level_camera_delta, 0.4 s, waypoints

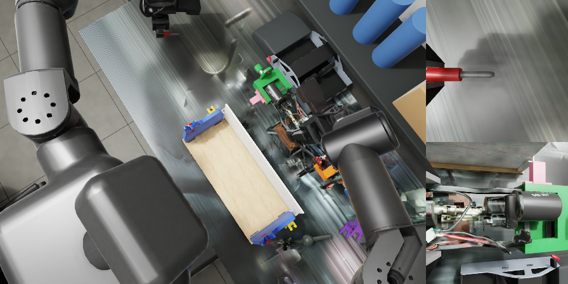R 254 847 209, -19 95 24, 83 2 56, 76. L -191 966 579, -19 98 -1, 17 2 -99, 16. Camera 1026, 0 98 19, 100 0 0

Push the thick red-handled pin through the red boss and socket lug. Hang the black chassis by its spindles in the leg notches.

R470446487504500500459 L539488451496538520484
